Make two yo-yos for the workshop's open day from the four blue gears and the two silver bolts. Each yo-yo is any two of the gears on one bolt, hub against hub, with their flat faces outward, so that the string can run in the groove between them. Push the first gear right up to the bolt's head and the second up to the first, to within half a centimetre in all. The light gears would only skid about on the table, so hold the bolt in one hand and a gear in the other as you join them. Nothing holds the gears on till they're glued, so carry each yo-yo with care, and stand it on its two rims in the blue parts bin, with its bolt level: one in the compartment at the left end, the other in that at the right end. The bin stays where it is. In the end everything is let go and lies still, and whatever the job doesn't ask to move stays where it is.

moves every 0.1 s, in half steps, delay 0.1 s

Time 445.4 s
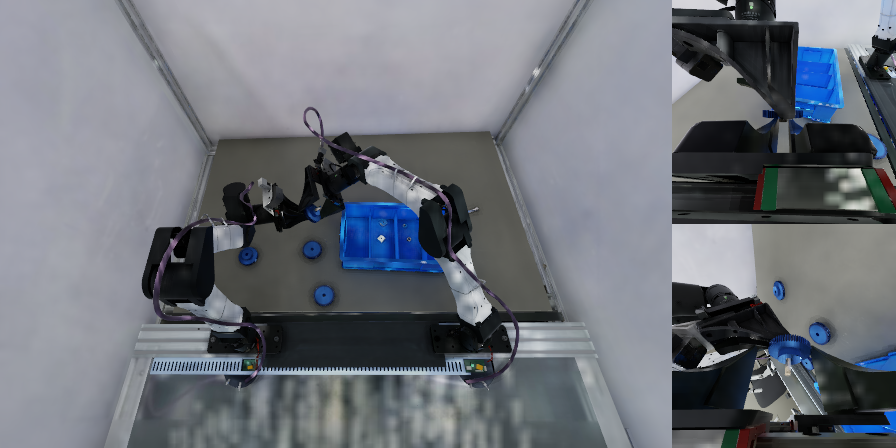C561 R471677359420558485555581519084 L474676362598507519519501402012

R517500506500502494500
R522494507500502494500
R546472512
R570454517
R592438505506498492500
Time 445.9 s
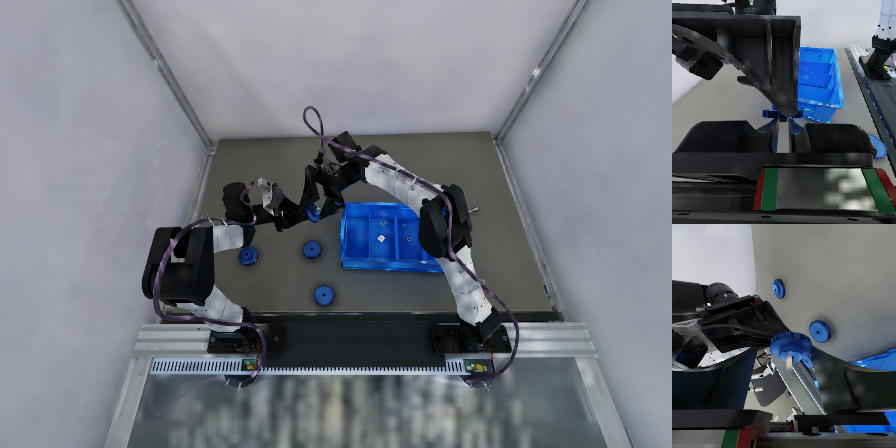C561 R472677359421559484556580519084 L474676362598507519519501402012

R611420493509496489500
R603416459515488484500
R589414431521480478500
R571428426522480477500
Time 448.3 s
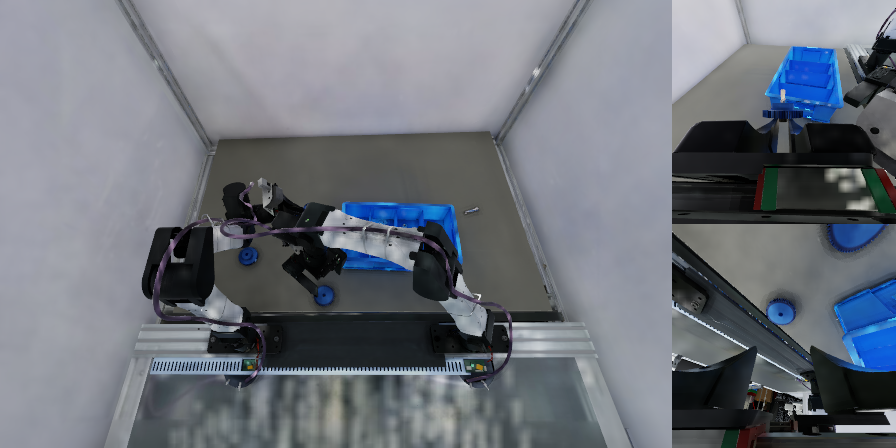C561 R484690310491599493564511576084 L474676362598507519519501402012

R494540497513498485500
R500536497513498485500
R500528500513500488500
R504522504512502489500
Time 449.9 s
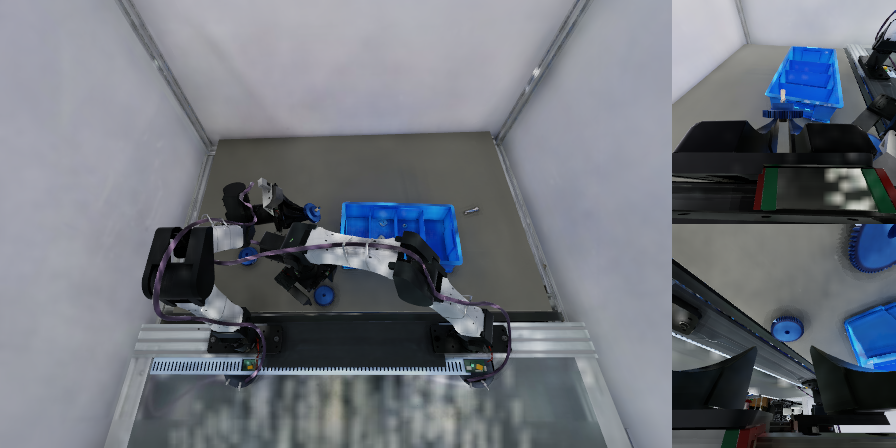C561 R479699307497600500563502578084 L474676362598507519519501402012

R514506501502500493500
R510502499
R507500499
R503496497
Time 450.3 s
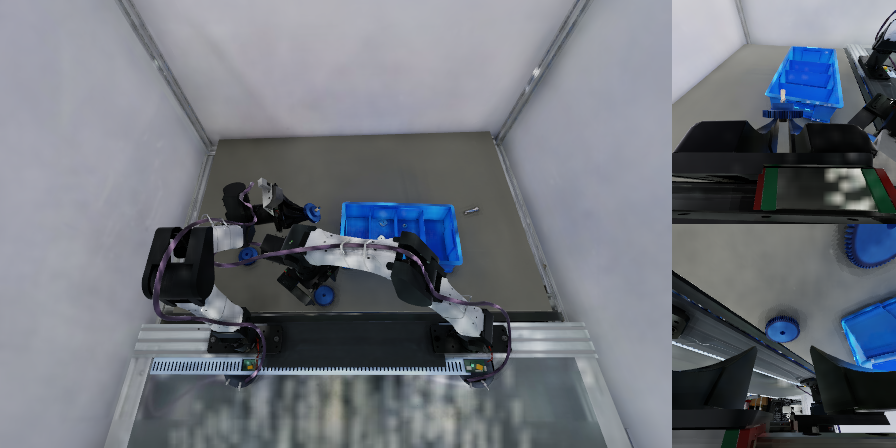C561 R481701308500600502563499578084 L474676362598507519519501402012

hold
R499496499
R499496499
R497496500
R499496499
R499496499
R499496499
R499496499
R499494499
R499494499
R499494499
R497494500
R497496500
R496508501
R493522501
R496540501
R491554503
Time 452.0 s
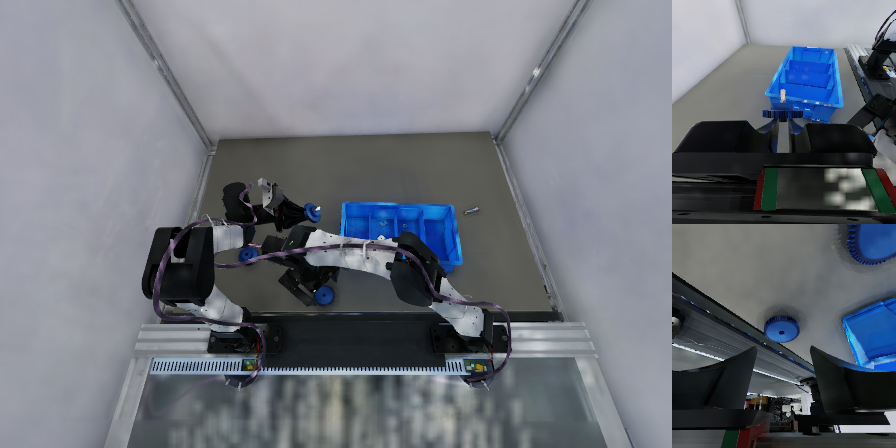C561 R482702307502600501563498578084 L474676362598507519519501402012

R490554504
R486550505
R486540505
R486530505
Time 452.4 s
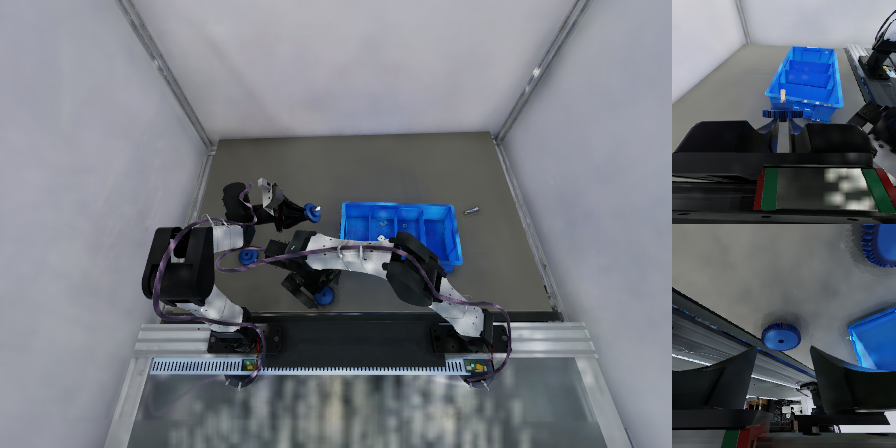C561 R482707307502600501563498578084 L474676362598507519519501402012

R488524505
R491522503
R493522504
R494522503
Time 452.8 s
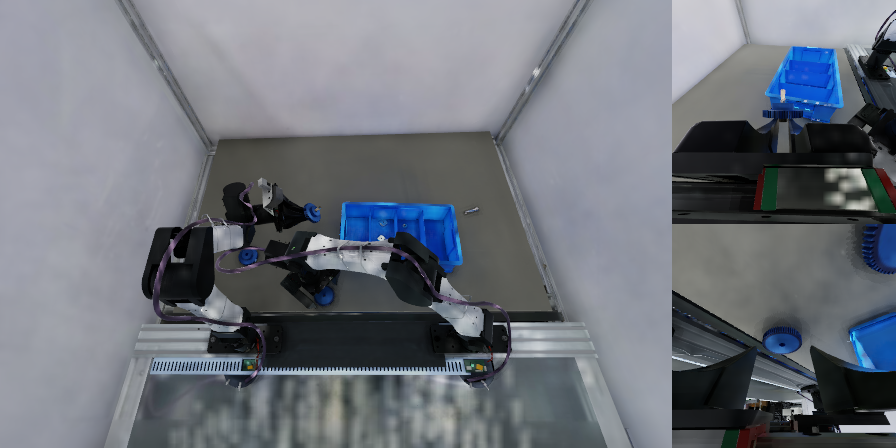C561 R481708307500600502563498578084 L474676362598507519519501402012

R496522501
R497518503
R499510501499500499460
R500502503500500500460
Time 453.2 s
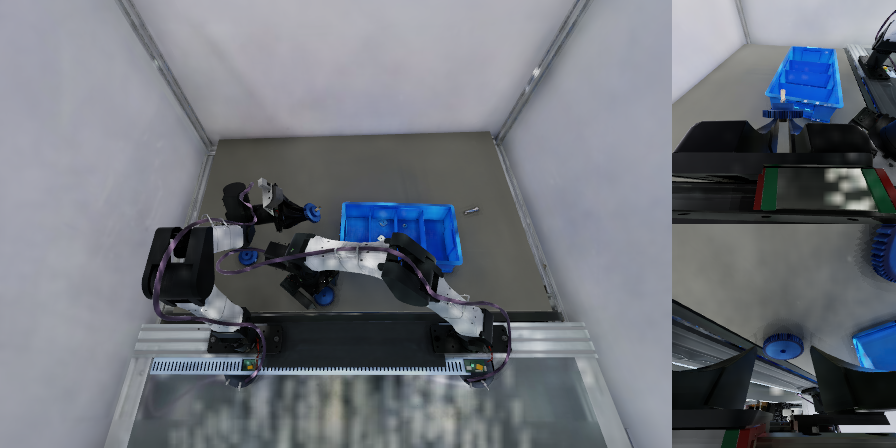C561 R481710307500600501563499578078 L474676362598507519519501402012

R500498503500500500460
R500496503500500500460
R500496503500500500460
R500496503500500500460
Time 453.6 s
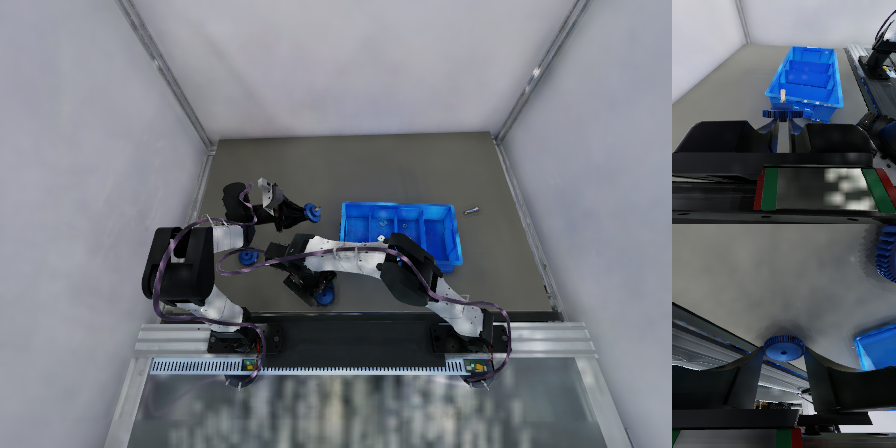C561 R481711307501600501563499578061 L474676362598507519519501402012

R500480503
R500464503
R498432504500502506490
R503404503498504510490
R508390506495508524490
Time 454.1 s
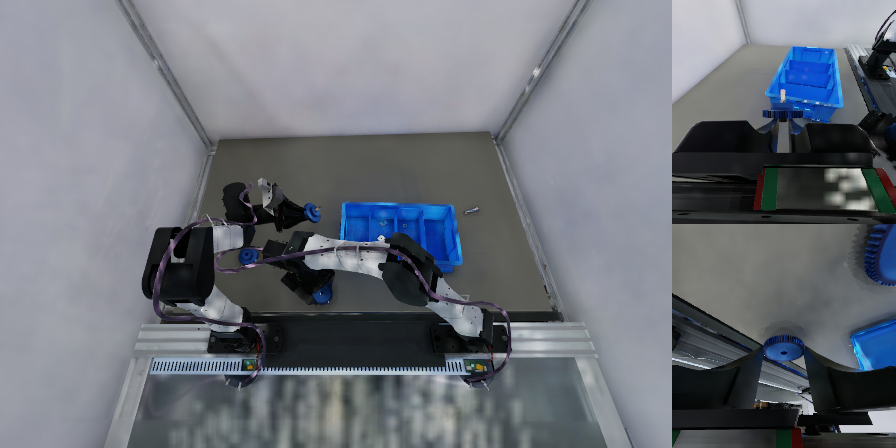C561 R479708308499600501563499578061 L474676362598507519519501402012

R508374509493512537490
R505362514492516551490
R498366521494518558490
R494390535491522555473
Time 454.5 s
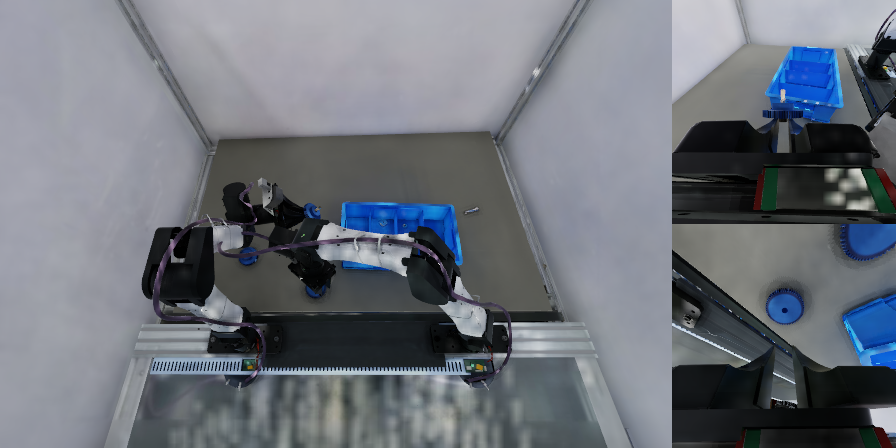C561 R482694308487599498565510575023 L474676362598507519519501402012

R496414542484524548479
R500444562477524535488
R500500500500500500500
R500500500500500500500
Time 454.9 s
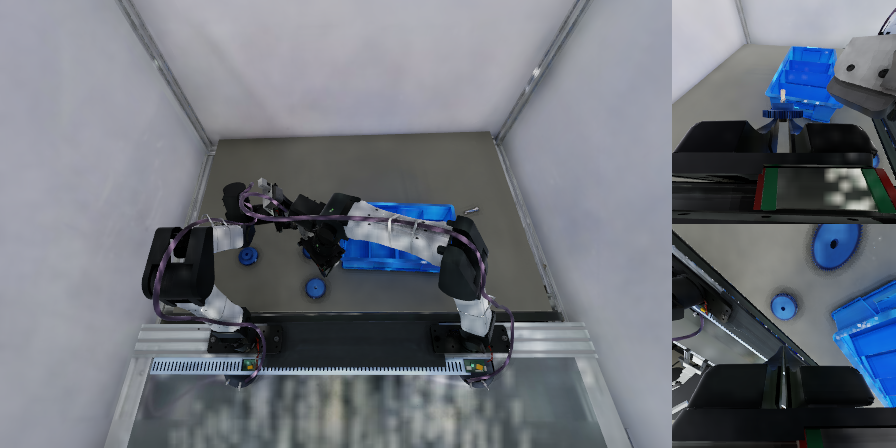C561 R483684316469595494571527565000 L474676362598507519519501402012

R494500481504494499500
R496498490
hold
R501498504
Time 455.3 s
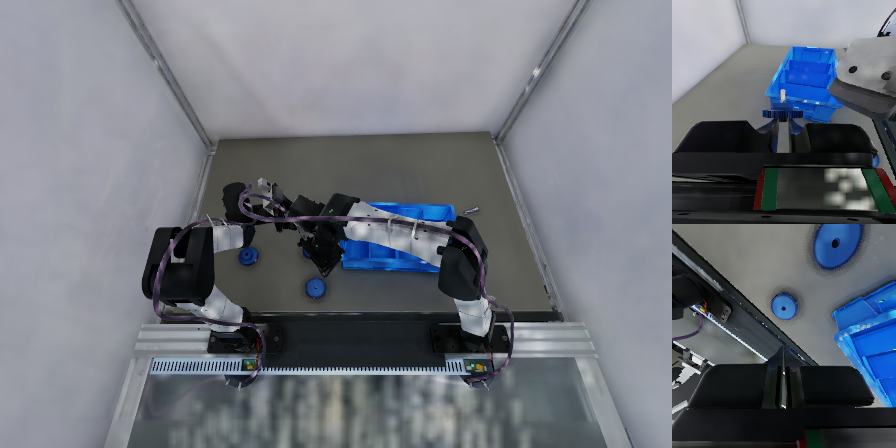C561 R483684314470595494569526567000 L474676362598507519519501402012

R501498504
R500500503501496499540
R499502501503492497540
R499508499506478495540
R496514496510466490540
R496518496515456489540
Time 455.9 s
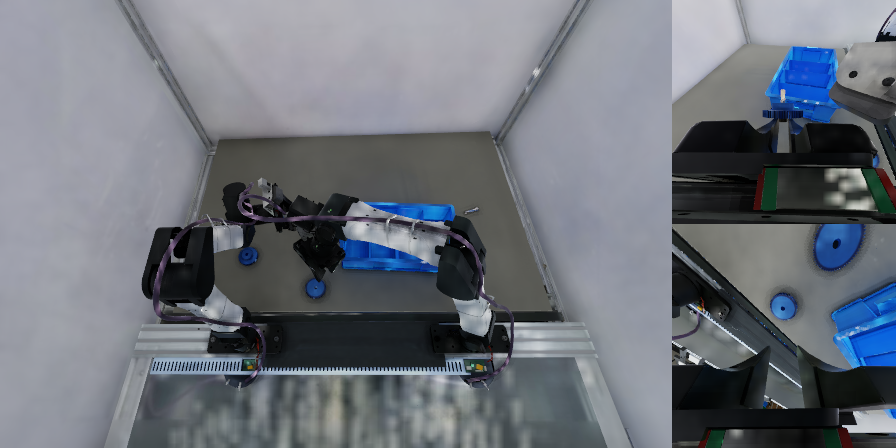C561 R483685315471596494567525570048 L474676362598507519519501402012

R496518490518448487528
R496518484519444485507
R496516484519442485500
R498518489520442484500
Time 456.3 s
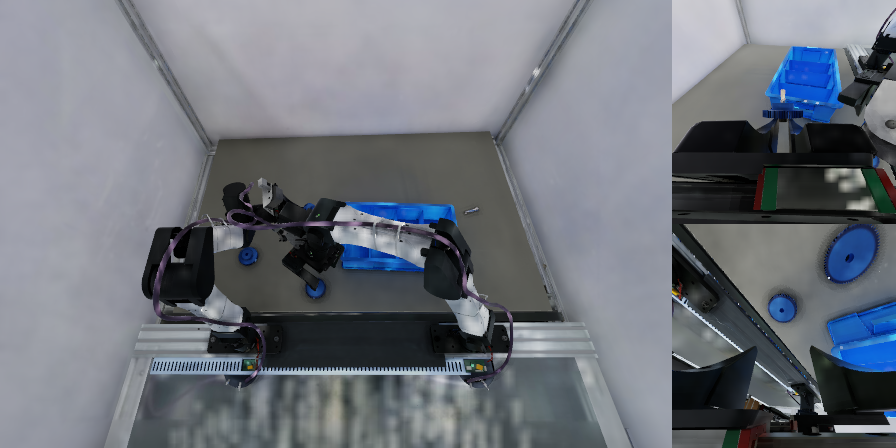C561 R481688314477597494551518584083 L474676362598507519519501402012

R500518492519442482500
R502518493519442482500
R502518493519442482500
R499520493519444482500
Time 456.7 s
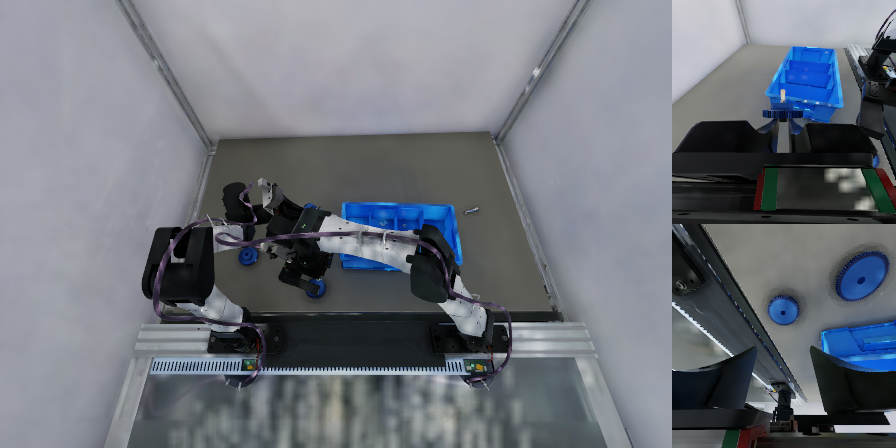C561 R480692312485599496529508595083 L474676362598507519519501402012

R493522495518446481500
R484526501513456485500
R486526505509466486500
R490522507506476486500
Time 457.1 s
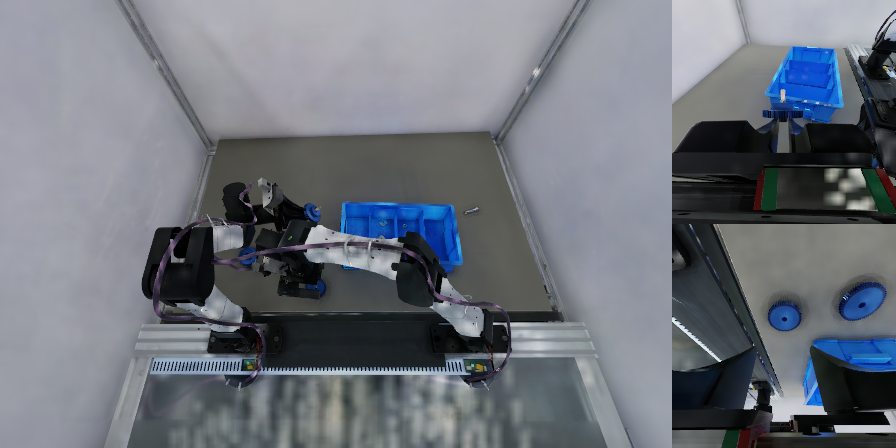C561 R478696311491600499507501600083 L474676362598507519519501402012

R491514505505482487500
R491508503503484489500
R500504497503488492500
R502504496502488490500
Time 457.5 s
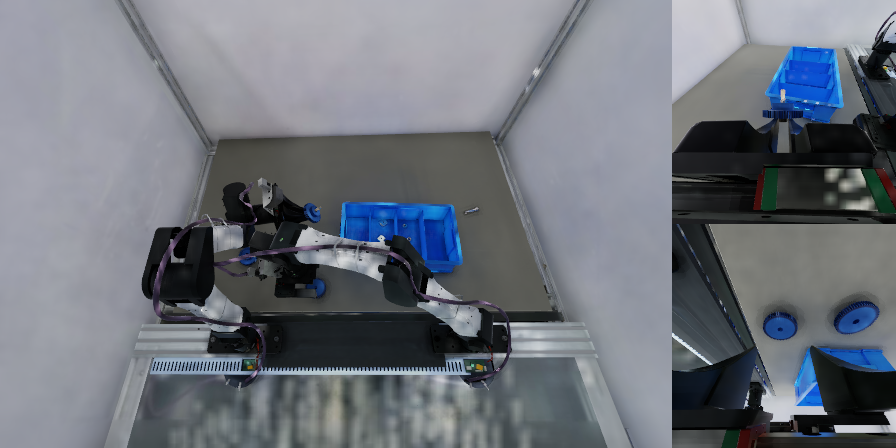C561 R475699313495600500500500600083 L474676362598507519519501402012

R500506494502488490500
R494510497502488490500
R499510493502490490500
R506506492502492490500
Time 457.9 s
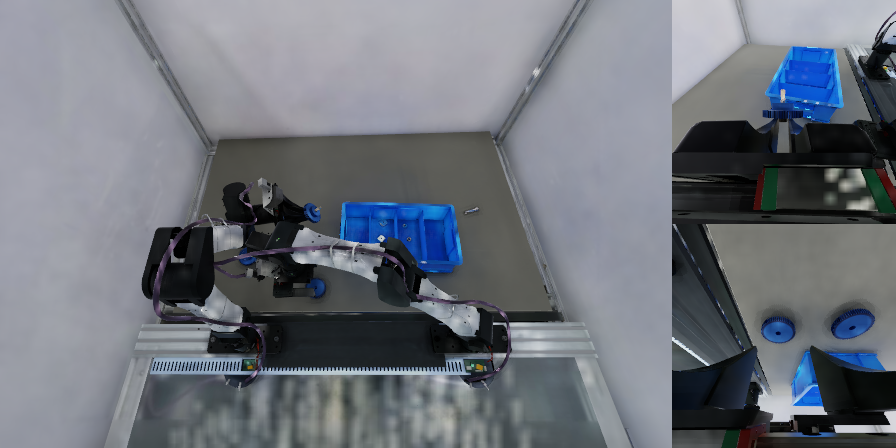C561 R473701314496600499497501600083 L474676362598507519519501402012

R507498490502494493500
R506494492503494494500
R503494492503494497500
R503496492503494497500
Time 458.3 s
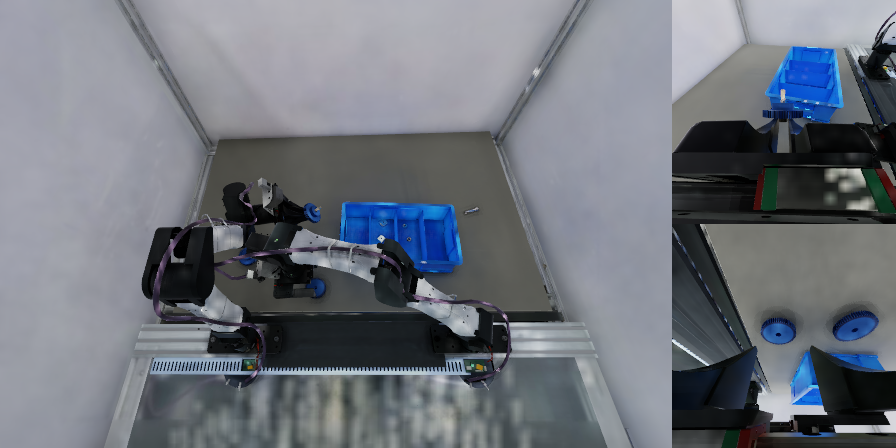C561 R474701314498600499496501600083 L474676362598507519519501402012

R502496493503494497500
R503496494
R503496500
hold
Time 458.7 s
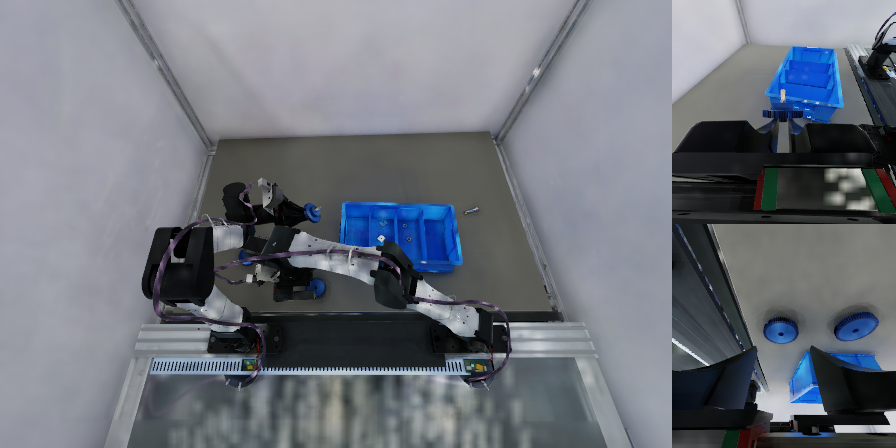C561 R474701313499600500493500600083 L474676362598507519519501402012

R500498503
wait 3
R497510497
R497522491
R500532492
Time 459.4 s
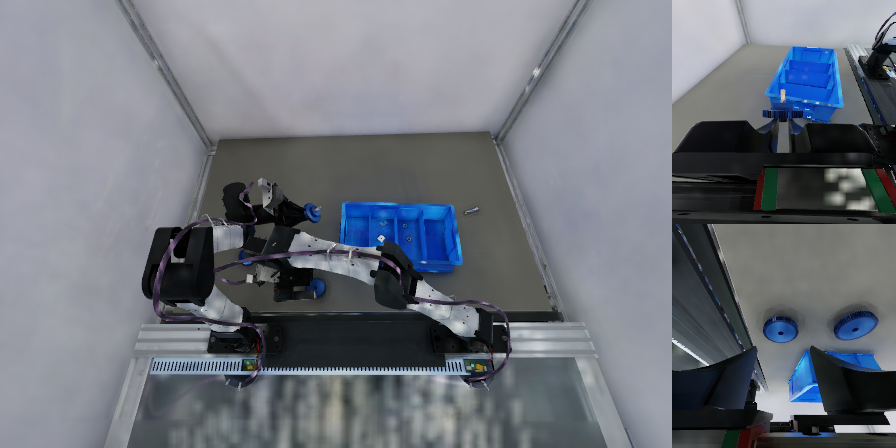C561 R474701313500600500493500600083 L474676362598507519519501402012

R500538492
R493530495
R486520497501502507500
R487512498501502507500
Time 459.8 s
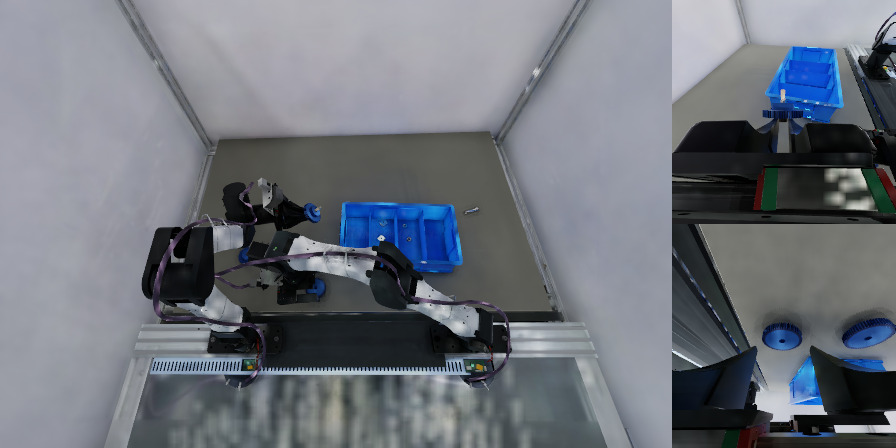C561 R475707312503600500493501600083 L474676362598507519519501402012

R490512495500502506500
R493514495
R496518496
R496520496
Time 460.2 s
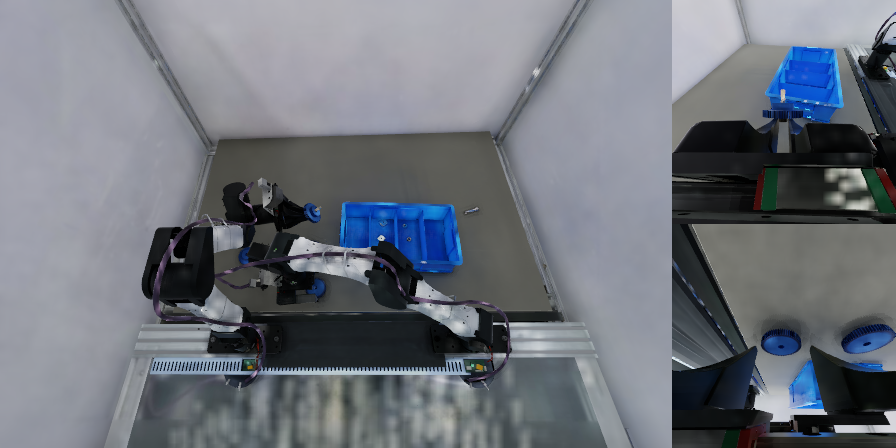C561 R474709312501600500493500600083 L474676362598507519519501402012

R497516494
R496510496
R496506496
R496504496
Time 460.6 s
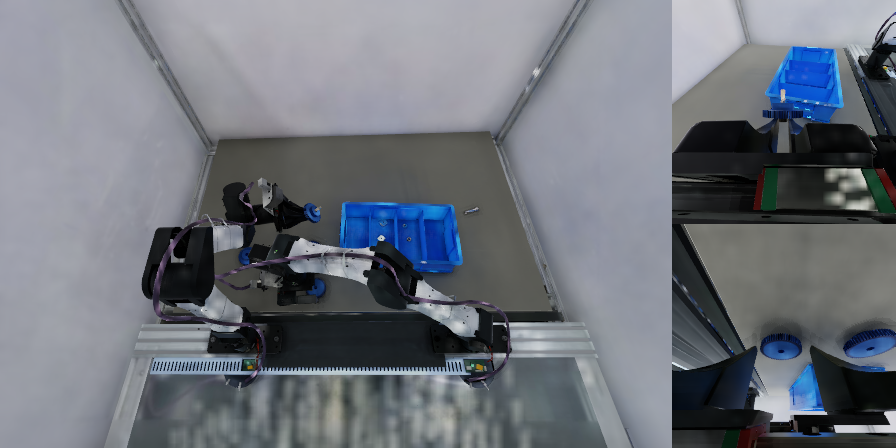C561 R474710312501600500493500600083 L474676362598507519519501402012

R497502494
R497502494
R499502493
R497498494
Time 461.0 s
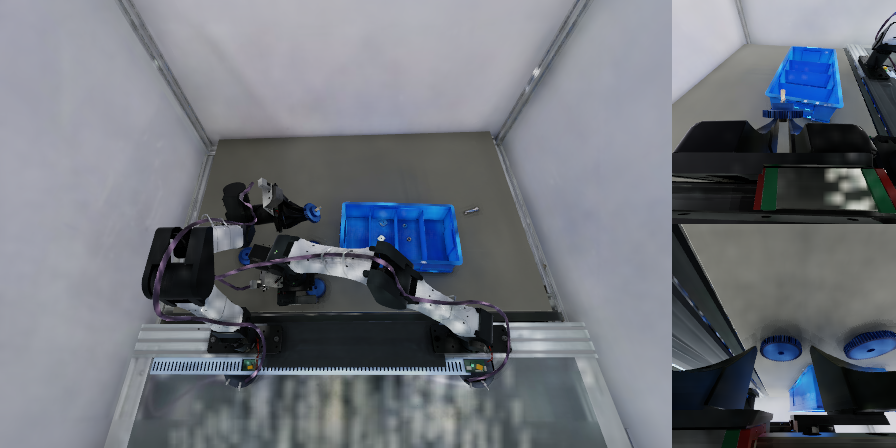C561 R474711312501600500493500600083 L474676362598507519519501402012

R497496494500502503460
R494492497501500504460
R496490498500500503460
R497490500500500503460
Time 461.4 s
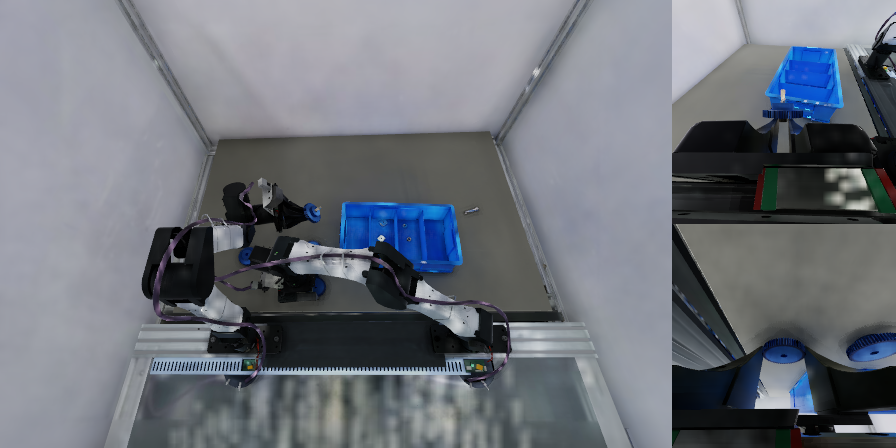C561 R474712312501600500493500600062 L474676362598507519519501402012

R497490500500500503460
R497490500500500503460
R497490500
R497490500
R499492499
R499492499
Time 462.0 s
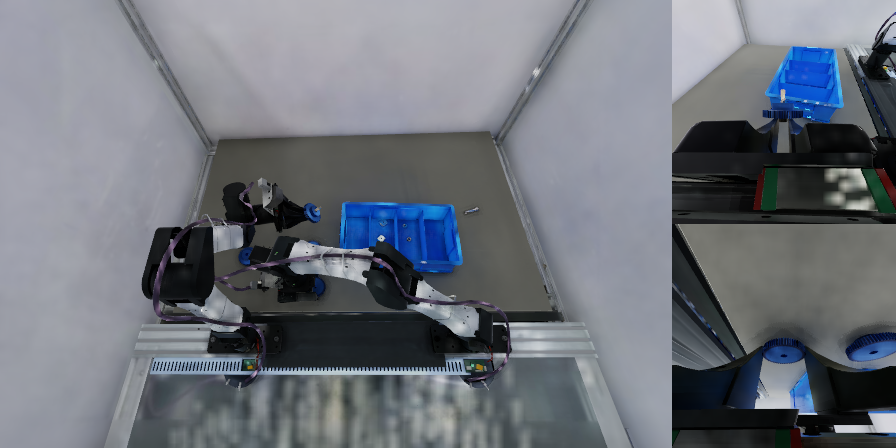C561 R474712312501600500493500600062 L474676362598507519519501402012

R500496500
hold
hold
hold
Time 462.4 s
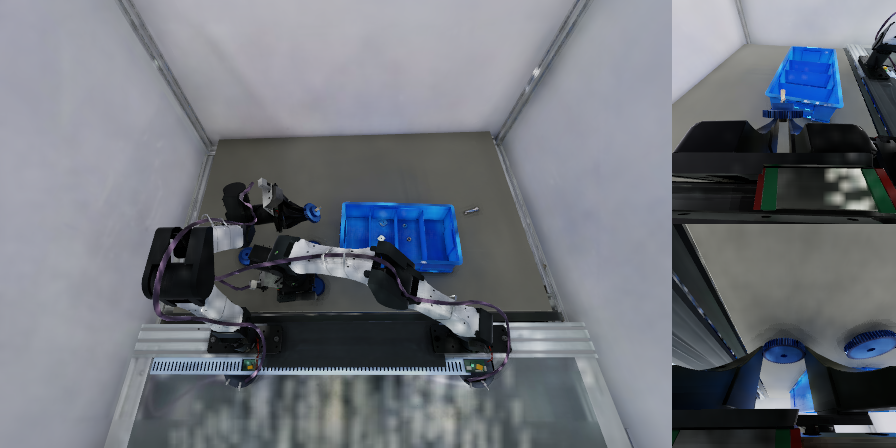C561 R474711312500600500493500600062 L474676362598507519519501402012

R504486499
R507470499
R516438496499504501490
R523408495498510504490
R533392497492522512490
R541394500488534517490
R552412501484542518490
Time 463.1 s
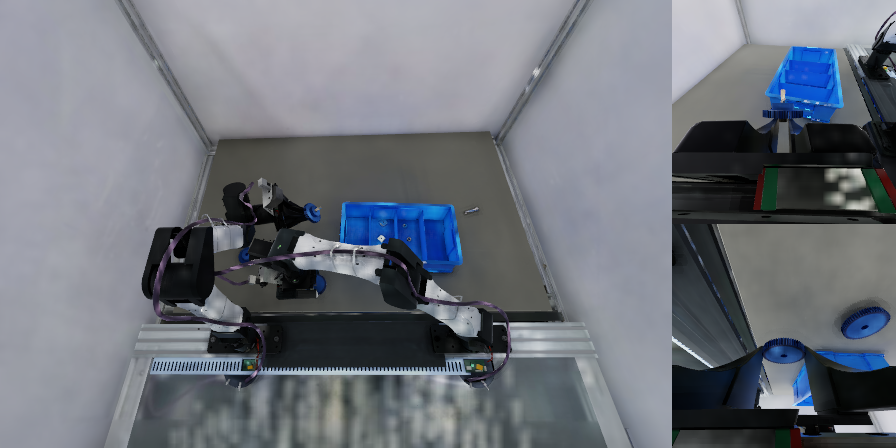C561 R476699310495600499497501600062 L474676362598507519519501402012

R555432506480550516490
R551448510478552518490
R541452511478554520490
R530454518478552523490
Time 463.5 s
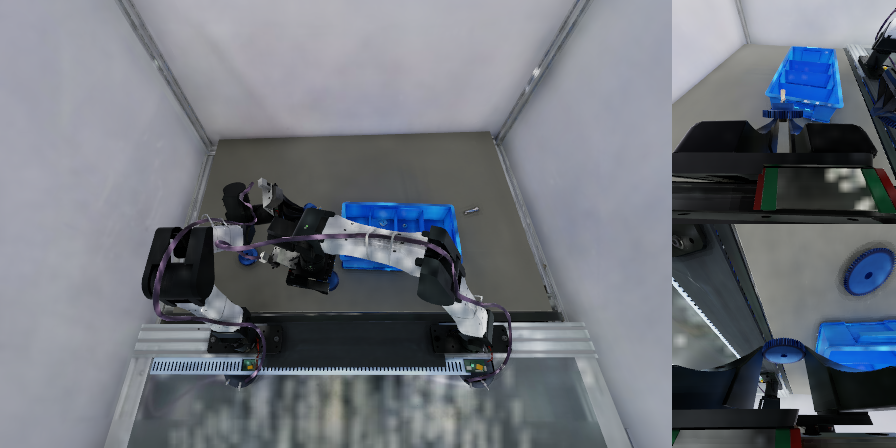C561 R486686310486599493518510598062 L474676362598507519519501402012

R522452526479552525490
R509464554476550525490
R503478577474550524490
R495498565478536518490
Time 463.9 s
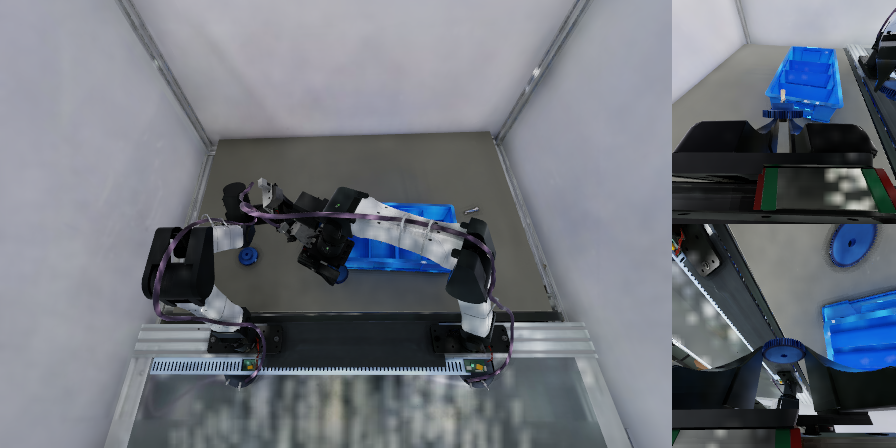C561 R491677314473596489540522589062 L474676362598507519519501402012

R490502569478532518490
R485500572477530519490
R482500560478524518490
R481502580478528520490
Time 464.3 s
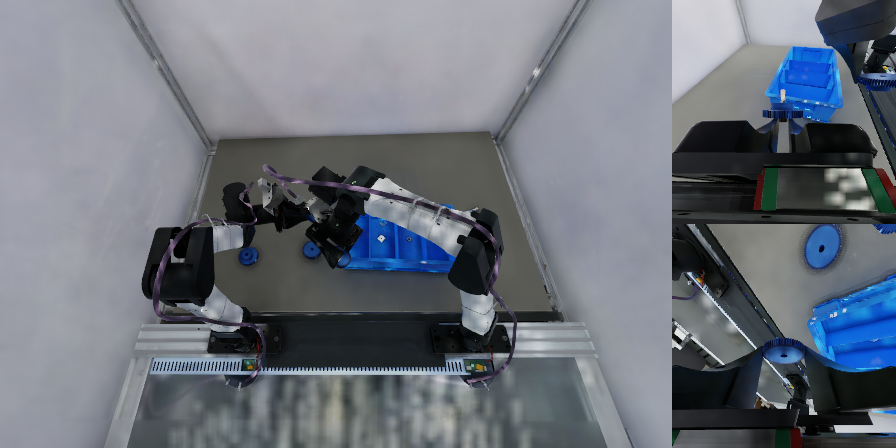C561 R492674323462592486553534578062 L474676362598507519519501402012

R485512590475532517490
R483518576475526515490
R484516583475530517490
R487510586472530520490
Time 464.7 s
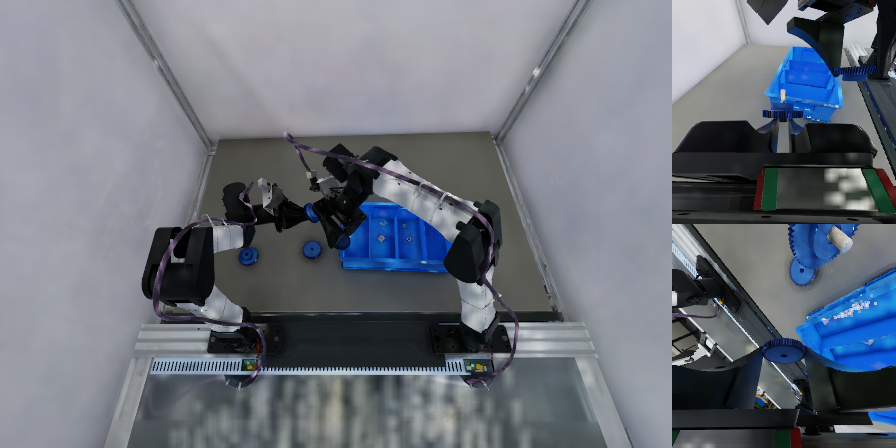C561 R493672335453587485561545566062 L474676362598507519519501402012

R486508573478526518490
R488500582475528523490
R493496580471530524490
R492486589466532531490
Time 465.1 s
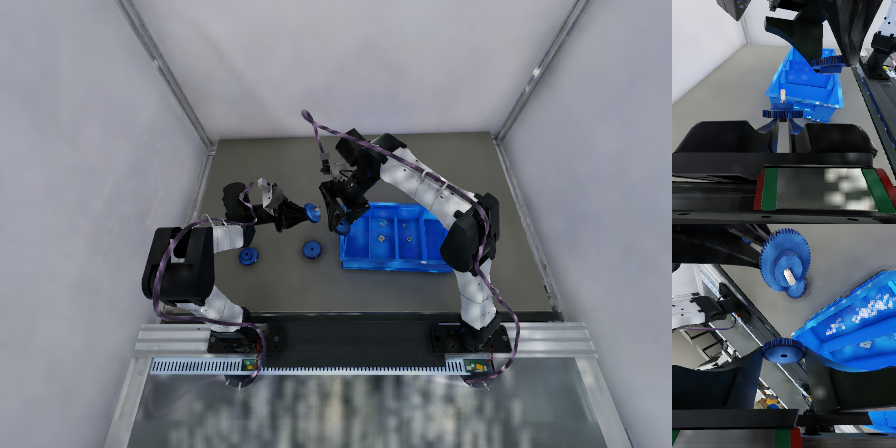C561 R493669344443581485565555552062 L474676362598507519519501402012

R496482593466534534490
R497492571472524526490
R491494560474520524490
R484496556476518525490
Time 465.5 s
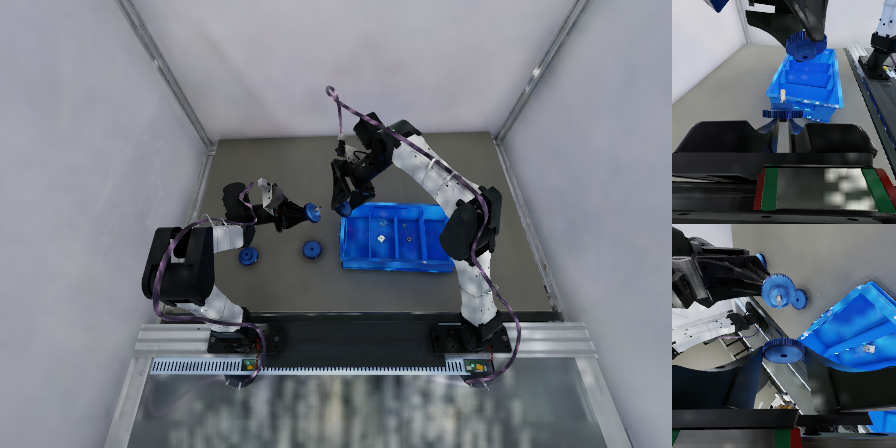C561 R495664356431571486564569534062 L474676362598507519519501402012

R481502550478516523490
R476516542482512519490
R474526540487510515490
R470536533488508511490
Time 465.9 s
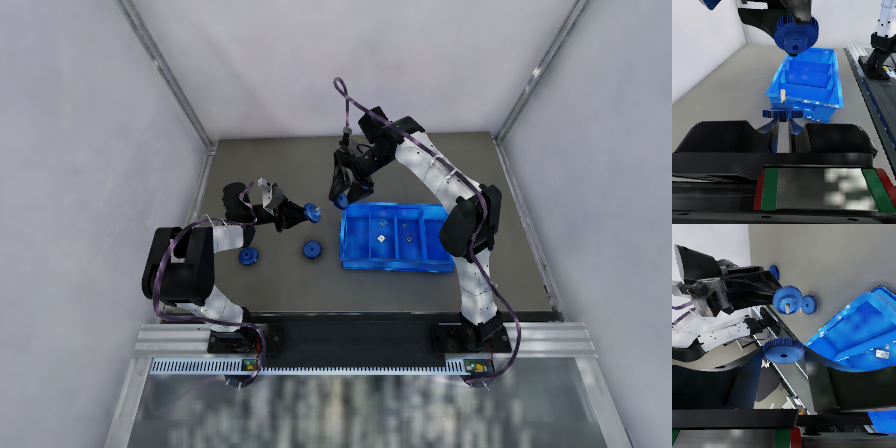C561 R492660359424564487560576525062 L474676362598507519519501402012

R471542527488504508490
R476548525488504505490
R478550523490502504490
R478550518493500504490
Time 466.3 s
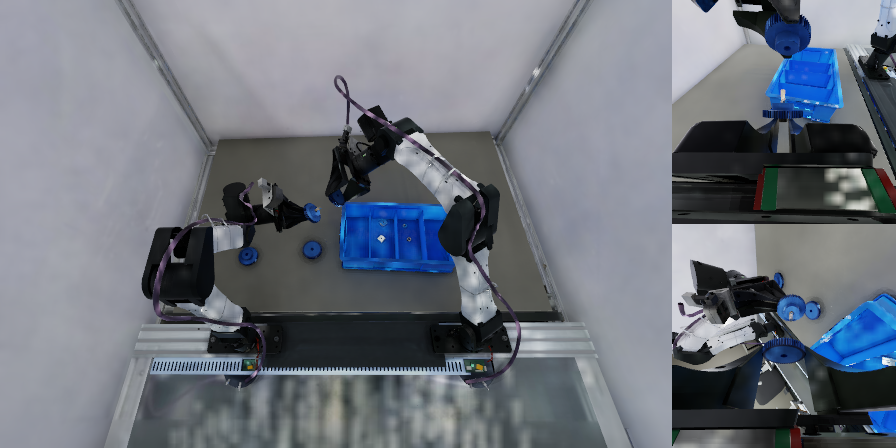C561 R490661362422562488559578521062 L474676362598507519519501402012

R474550513493498504490
R475552512493498501490
R478546509494498503490
R481544509494498503490
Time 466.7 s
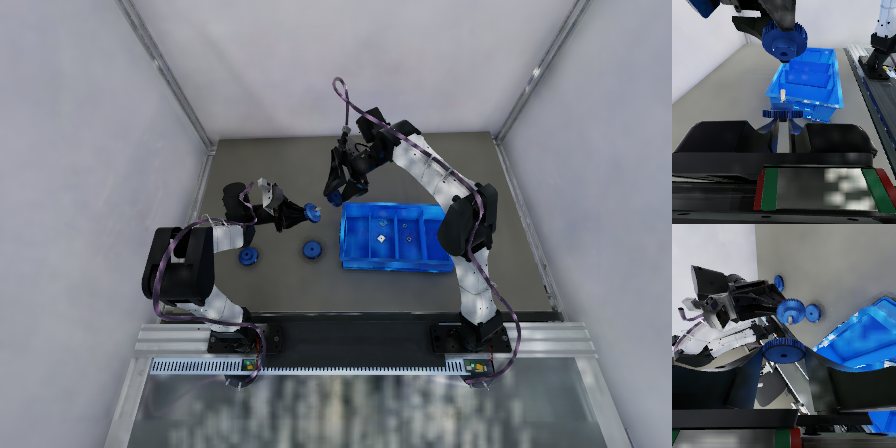C561 R489662362422561489558579521062 L474676362598507519519501402012

R485542511493498501490
R487536512494498503490
R487534512
R488530511
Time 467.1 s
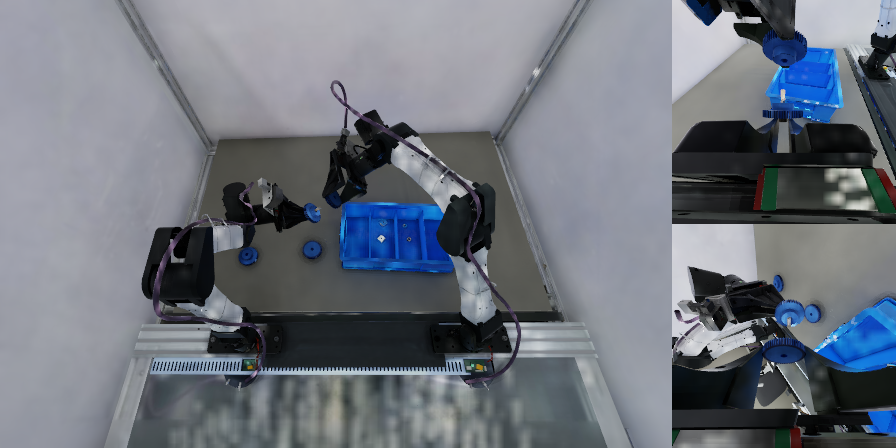C561 R488664362422561488558579519062 L474676362598507519519501402012

R493520507
R496504504
R499494501
R500492500
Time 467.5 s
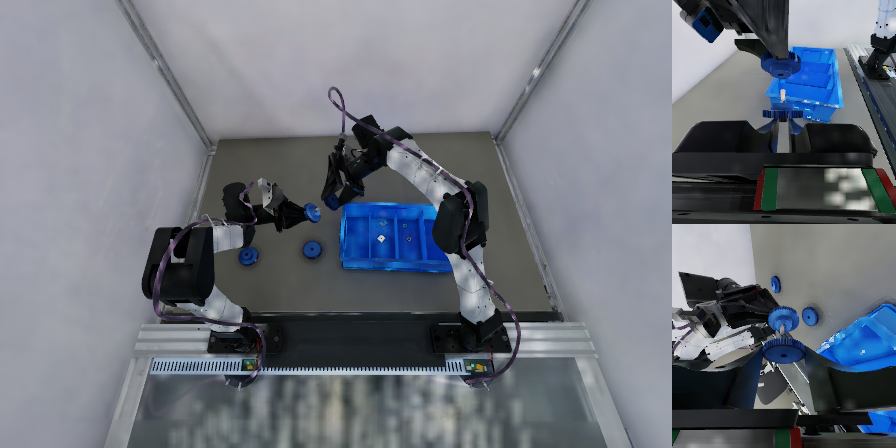C561 R486668363421560486558580518062 L474676362598507519519501402012

R501494501
R501494501
R501496501
R501496501
R503496500
R503496500
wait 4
